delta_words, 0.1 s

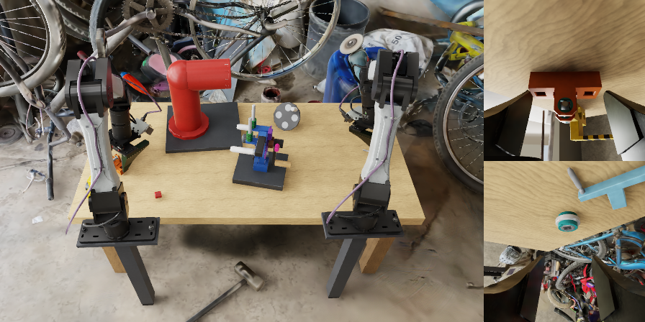R 453 931 877, 21 93 -29, 80 0 60, 58. L -401 974 848, -9 98 -15, 81 -1 -59, 86. Camera 1402, 0 75 66, 100 0 0

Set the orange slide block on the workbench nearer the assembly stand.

R open 1 L left 1 down 12 away 4 tipaway 1 open 1
